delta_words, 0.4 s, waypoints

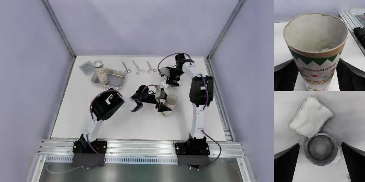R 257 926 651, -37 91 18, 5 -18 98, 84. L 202 833 408, 99 -1 -17, -17 1 -99, 64. Camera 963, -1 86 52, 100 1 0

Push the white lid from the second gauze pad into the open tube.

R right 5 down 2 away 1 tipaway 0 open 1 L left 2 down 3 away 1 tipnear 1 tipleft 1 close 14
